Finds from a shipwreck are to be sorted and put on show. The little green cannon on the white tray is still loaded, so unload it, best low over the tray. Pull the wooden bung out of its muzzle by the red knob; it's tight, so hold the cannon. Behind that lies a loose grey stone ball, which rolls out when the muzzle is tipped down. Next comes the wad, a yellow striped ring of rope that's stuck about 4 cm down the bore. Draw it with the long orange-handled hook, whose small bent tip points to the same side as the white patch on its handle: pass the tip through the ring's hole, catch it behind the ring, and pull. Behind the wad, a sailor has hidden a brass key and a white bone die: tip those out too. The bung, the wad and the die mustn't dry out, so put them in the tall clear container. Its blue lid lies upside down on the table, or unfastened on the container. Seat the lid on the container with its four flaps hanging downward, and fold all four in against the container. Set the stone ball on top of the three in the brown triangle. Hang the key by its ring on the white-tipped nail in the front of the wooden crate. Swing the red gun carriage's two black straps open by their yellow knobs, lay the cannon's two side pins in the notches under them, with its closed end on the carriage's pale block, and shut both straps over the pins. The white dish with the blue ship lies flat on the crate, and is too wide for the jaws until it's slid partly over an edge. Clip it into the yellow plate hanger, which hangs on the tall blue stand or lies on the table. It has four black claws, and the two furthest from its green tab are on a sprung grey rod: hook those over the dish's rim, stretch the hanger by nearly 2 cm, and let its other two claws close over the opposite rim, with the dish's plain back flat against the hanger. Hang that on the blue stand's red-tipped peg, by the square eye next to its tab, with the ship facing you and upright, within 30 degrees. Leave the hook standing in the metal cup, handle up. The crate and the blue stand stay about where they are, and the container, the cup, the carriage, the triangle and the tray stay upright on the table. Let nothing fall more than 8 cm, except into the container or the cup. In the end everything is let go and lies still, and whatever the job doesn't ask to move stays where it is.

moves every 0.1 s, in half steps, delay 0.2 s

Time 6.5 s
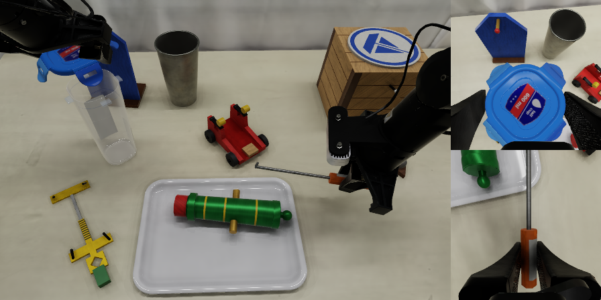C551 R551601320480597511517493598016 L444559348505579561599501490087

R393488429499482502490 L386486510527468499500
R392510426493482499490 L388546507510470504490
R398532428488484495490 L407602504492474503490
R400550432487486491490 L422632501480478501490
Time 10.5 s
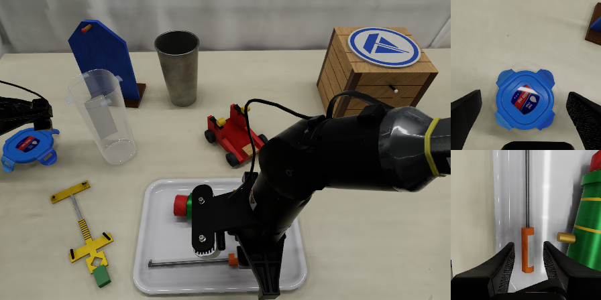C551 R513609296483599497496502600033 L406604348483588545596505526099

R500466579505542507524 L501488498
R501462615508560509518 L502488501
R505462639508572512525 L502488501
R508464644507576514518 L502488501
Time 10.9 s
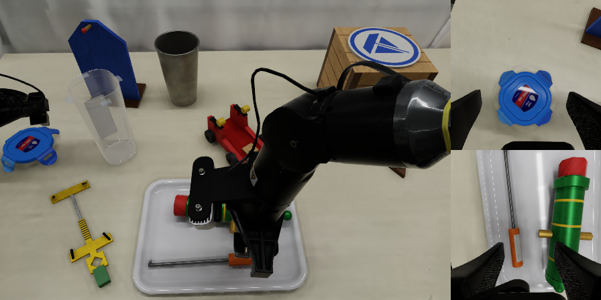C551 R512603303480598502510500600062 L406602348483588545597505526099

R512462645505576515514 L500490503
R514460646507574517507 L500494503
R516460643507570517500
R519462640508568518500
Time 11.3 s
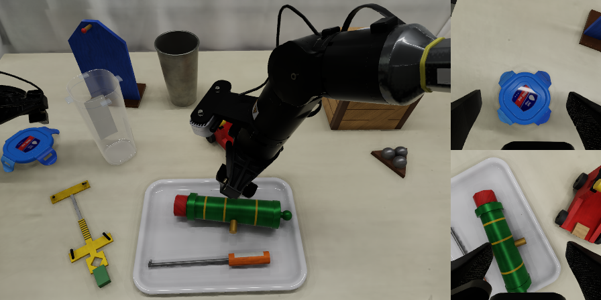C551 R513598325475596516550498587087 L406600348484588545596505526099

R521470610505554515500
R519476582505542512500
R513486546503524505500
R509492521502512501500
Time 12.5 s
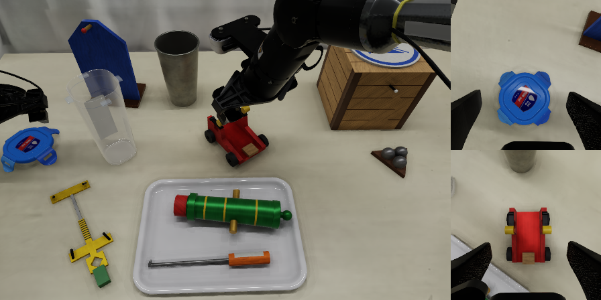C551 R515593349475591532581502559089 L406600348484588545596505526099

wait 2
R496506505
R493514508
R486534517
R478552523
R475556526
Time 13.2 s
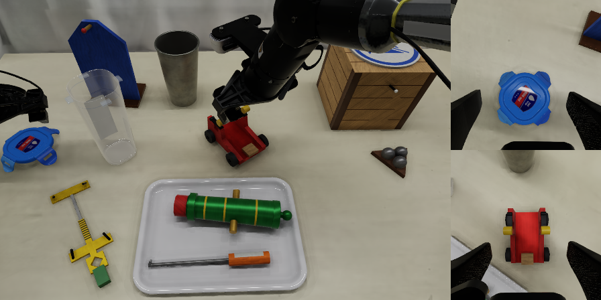C551 R515594349475592532581502558089 L406600348484588545596505526099

R473550525
R477534520503498503493
R481522516503498503493
R485510508
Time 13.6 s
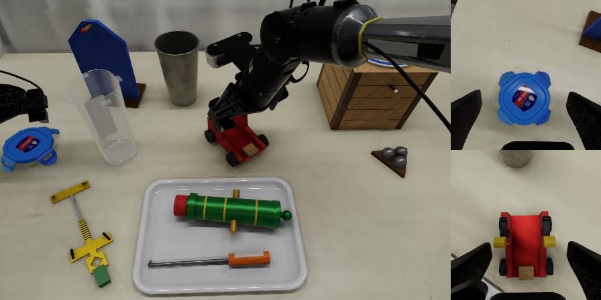C551 R513602353476592531582502558087 L406600348484588545596505526099

R488504505
R489502504
R489500504
R489502504
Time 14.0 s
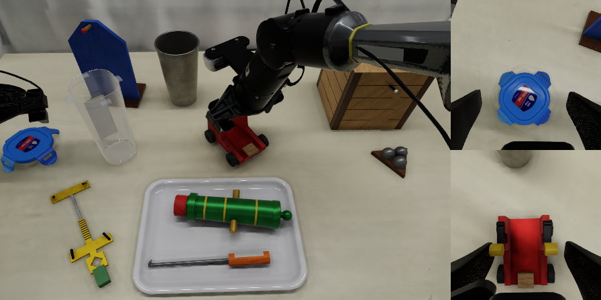C551 R512604354476592531582502557083 L406600348484588545596505526099

R490502502
R494500500
hold
hold
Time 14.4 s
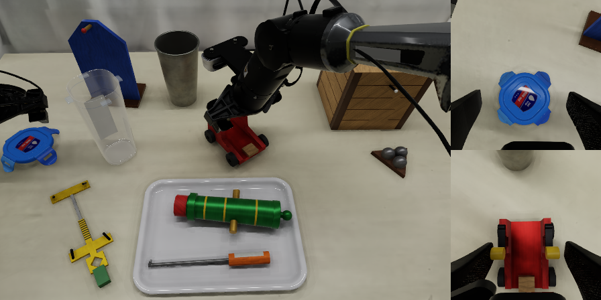C551 R511605354475592532582502558083 L406600348484588545596505526099

hold
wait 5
R500500500500500500480
R500498500500500500480
R497492503500500500491
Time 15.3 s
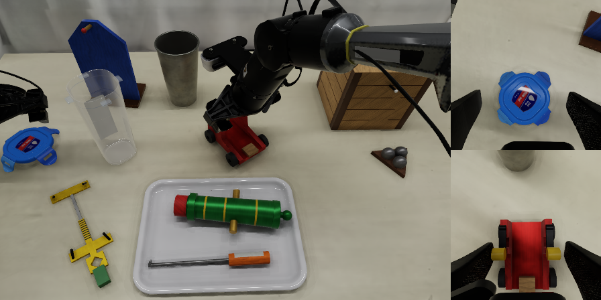C551 R511605354475591532581502558077 L406600348484588545596505526099

R496484505500500500493
R494478510500500500493
R492478512498500499492
R491482513
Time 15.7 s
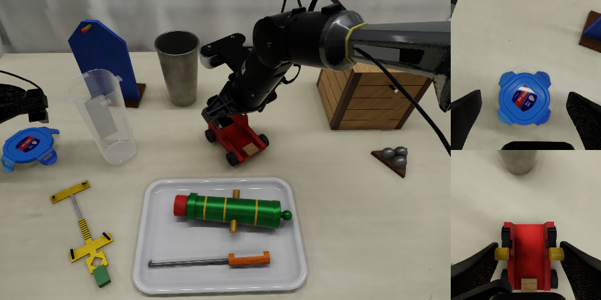C551 R510602356474591533581502558070 L406600348484588545596505526099

R490484515
R487486518
R486490519
R486494522
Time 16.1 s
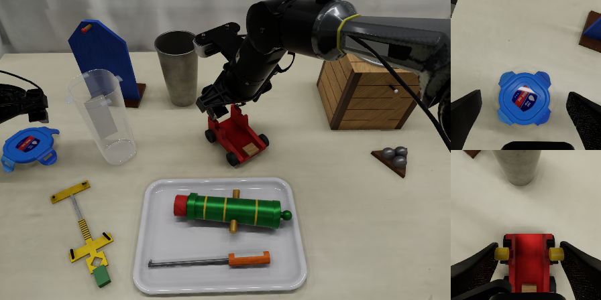C551 R508600358474591532581502559070 L406600348484588545596505526099

R486498522
R487504521
R487508521
R490512518
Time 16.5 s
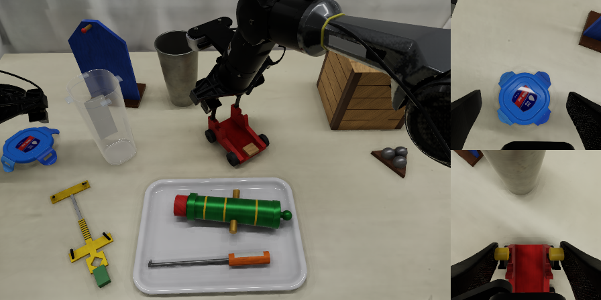C551 R504601363474591531581503559070 L406600348484588545596505526099

R494512513
R496508507
R500502503
R502500501501502498516
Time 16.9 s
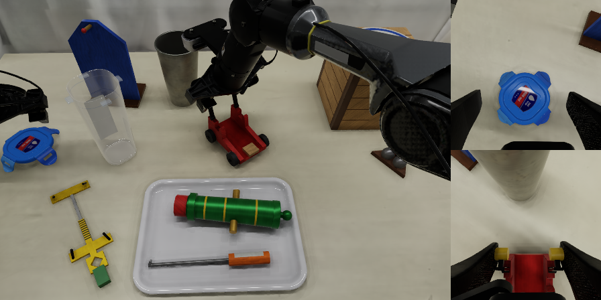C551 R503603365474591531581503559070 L406600348484588545596505526099

R503498500501502498516
R503498500500502500509
hold
hold
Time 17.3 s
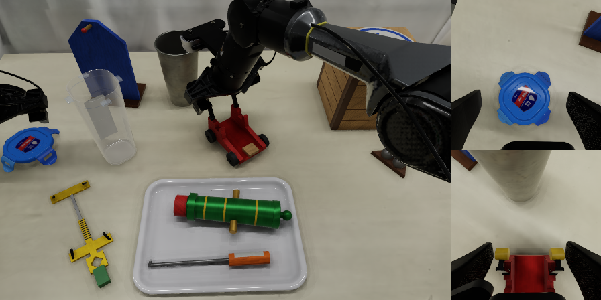C551 R502603365474591531581503559085 L406600348484588545596505526099

hold
hold
hold
R504492498
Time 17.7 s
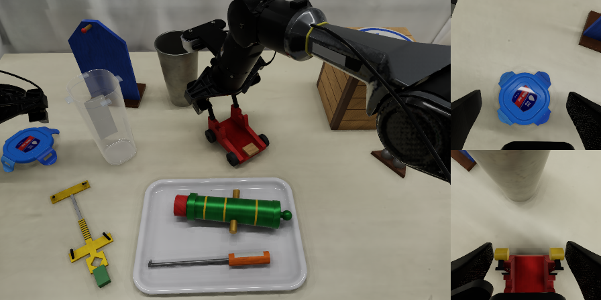C551 R502603365474591531581503559085 L406600348484588545596505526099

R504486495
R510464488
R514446481
R515446479
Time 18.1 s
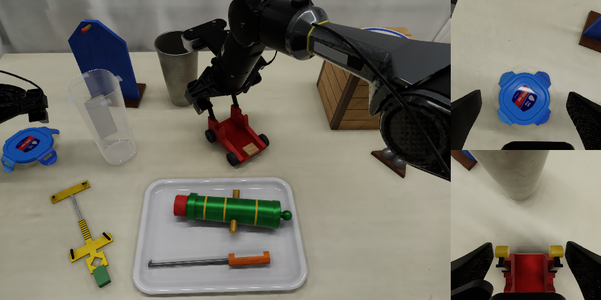C551 R503602365474591531581503559085 L406600348484588545596505526099

R514454478
R512478484
R508496488
R507504492
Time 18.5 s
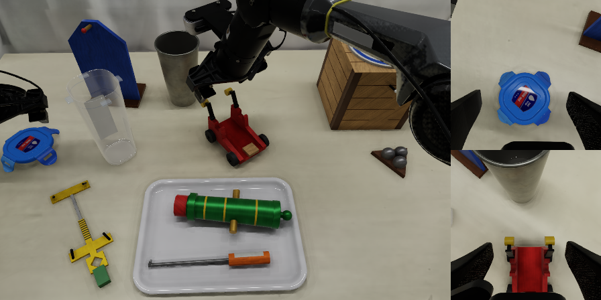C551 R504593362473590533581502559085 L406600348484588545596505526099

R505506494
R505504494
R505504494
R504502495
hold
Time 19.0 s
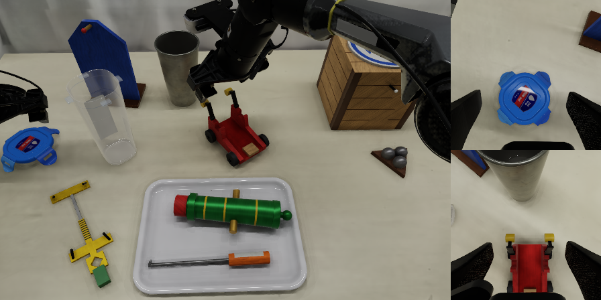C551 R505593362474591532581502559085 L406600348484588545596505526099

hold
hold
hold
hold
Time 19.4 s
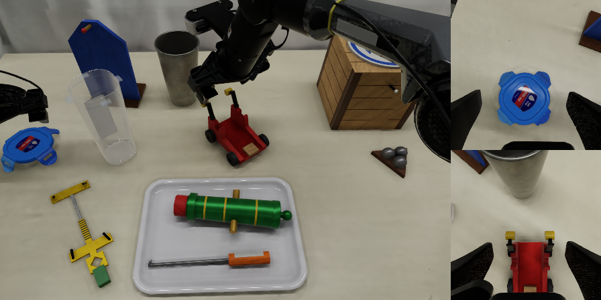C551 R505593361474591532581502559085 L406600348484588545596505526099

R513496498511498494500
R525492495523498488500
R546482484548486484500
R553472475568476482500
R549472455573456492494
R539476439570442502494
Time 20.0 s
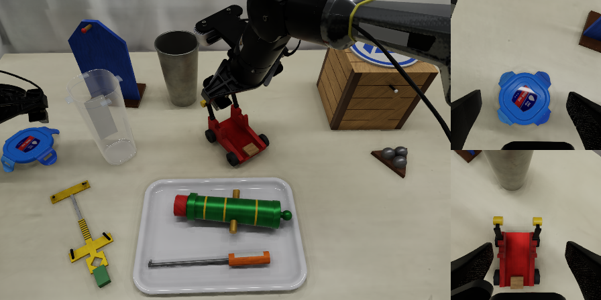C551 R513593358481588543579487561085 L406600348484588545596505526099

R522496410549428516492
R513514390530420526495
R501532367503420534494
R496544351481422537500
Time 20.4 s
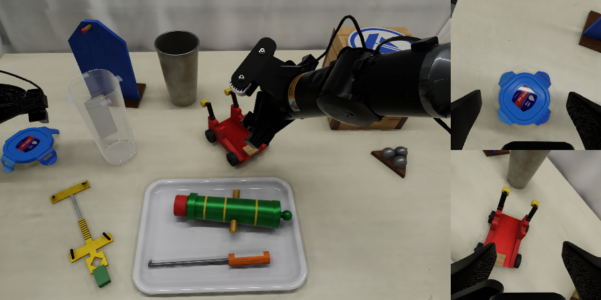C551 R522592348464570562557463573076 L406600348484588545596505526099

R496548346463430540500
R499548346452436540500
R500538371453452533500
R501532395458464524500
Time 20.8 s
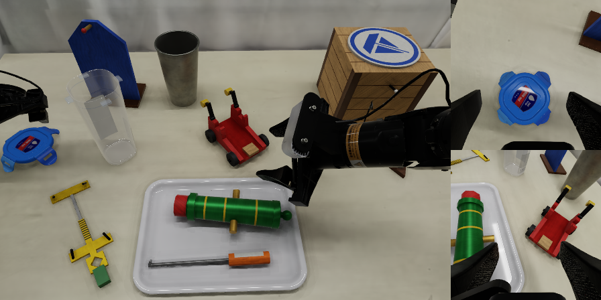C551 R523599328430563535528479594072 L406600348484588545596505526099

R498518438473480513500
R496508468485490508500
R496506483490496505500
R496504489493498505500
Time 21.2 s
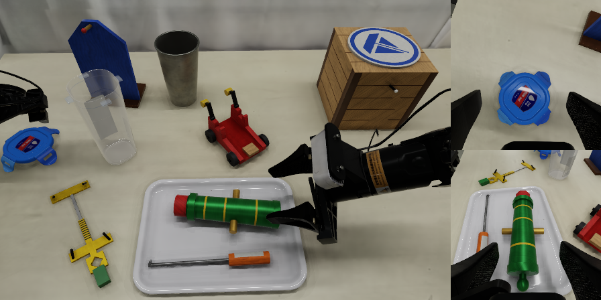C551 R523604314419558510512499599072 L406600348484588545596505526099

R496506489493498505500
R496506489493498505500
R498504490495498503500
R498502496
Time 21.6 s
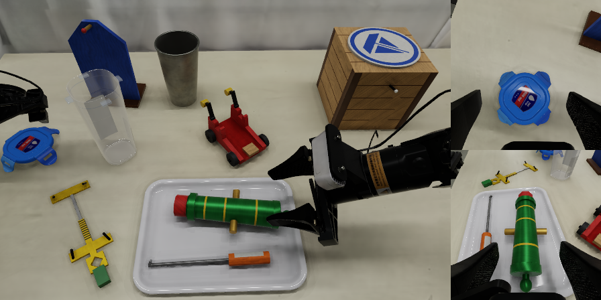C551 R523604313418557508511501599072 L406600348484588545596505526099

hold
hold
hold
hold
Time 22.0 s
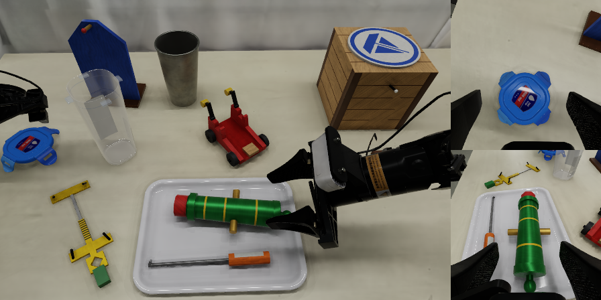C551 R523605312418557507510503599072 L406600348484588545596505526099

R494510500
R490520502
R478538504
R469550508
R468552509504500498500
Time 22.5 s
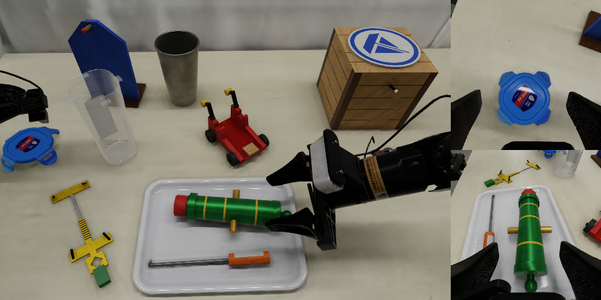C551 R522607312418556506511505599072 L406600348484588545596505526099

R473548513505500497500
R480532514507500495500
R487520515507502495500
R494510513505502497500
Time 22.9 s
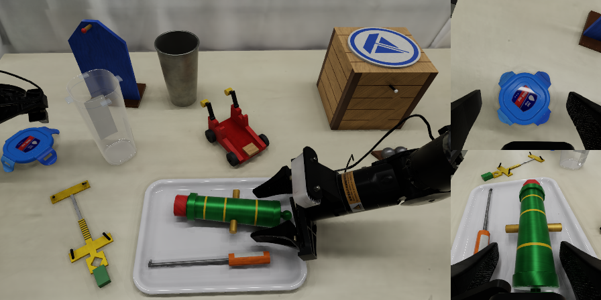C551 R517615312417556505510506599072 L406600348484588545596505526099

R495506512
R496504510504500498460
R496502510504500498460
R499500510504500498460
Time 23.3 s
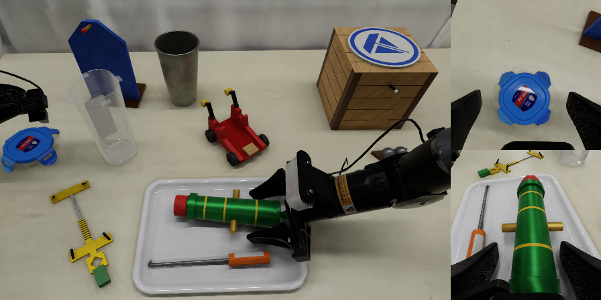C551 R516617312418557505510505599064 L406600348484588545596505526099

R499500507504500498460
R499500507504500498460
R499500507504500498460
R500500506
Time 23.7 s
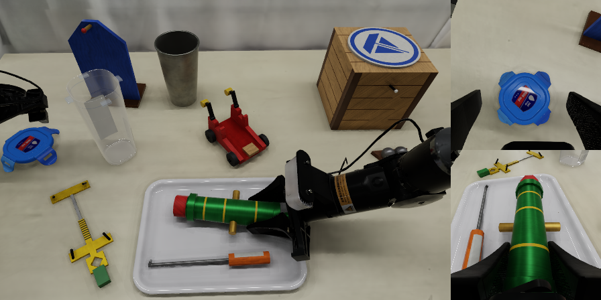C551 R516617313418557505510505599042 L406600348484588545596505526099

R500500506
hold
hold
hold
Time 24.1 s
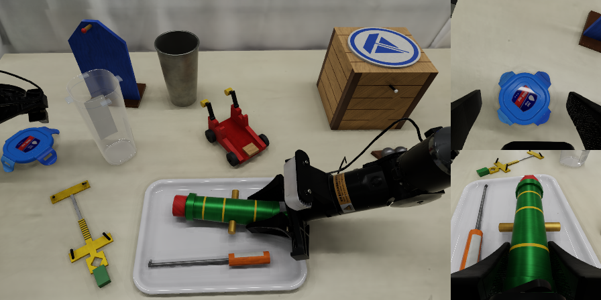C551 R516617313418557506509503600042 L406600348484588545596505526099

hold
R500494500 L508482497504496498500
R500486500 L519464493508492494500
R490474505499504510490 L540430487515484486496
R481462510500508518490 L561406478520478480500
R470458514501510530490 L574390472522474471490
R459452514502512541490 L579386470523472467492
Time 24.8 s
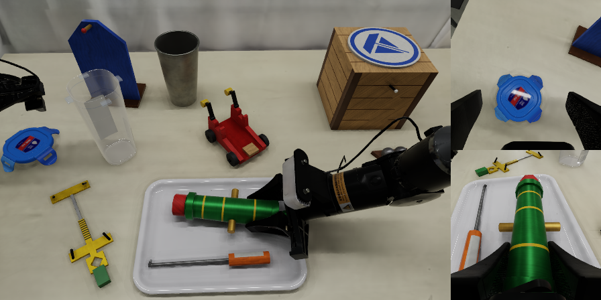C551 R516617314418557507511503599042 L409592348484585551595499531097

R462454507503506539490 L585390465520472462489
R469456499505500531490 L591392465518472458492
R478460495504498522490 L599400461513470451490
R481462491503496518490 L608410458509468444493
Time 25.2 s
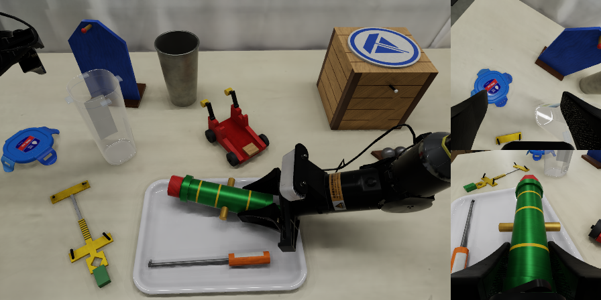C551 R513616317414548514519506598042 L424570342492578561586474545081

R484464491503496518490 L618444452491466440489
R484464491503494518490 L625474444478464439492
R484464491503494518490 L623520440460462445490
R484464491504494517490 L619554439448460453492
